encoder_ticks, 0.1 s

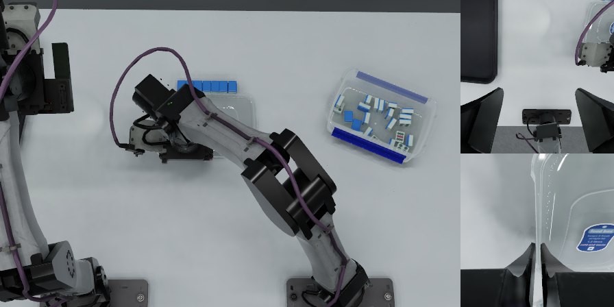R joints 46 119 89 -57 1 -43, 278 23 25, 4 2 -100, 100 -2 4, 6. L joints 11 85 111 -88 5 9, 273 275 307, 48 0 -88, 2 -100 1, 87. Camera -121 -24 1200, 32 0 -95, -1 -100 0
2575,3408,3057,1404,2056,1560,6,2177,3015,3314,1049,2110,2149,87

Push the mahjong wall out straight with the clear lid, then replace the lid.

2565,3427,3083,1368,2053,1544,0,2177,3015,3314,1049,2110,2149,87
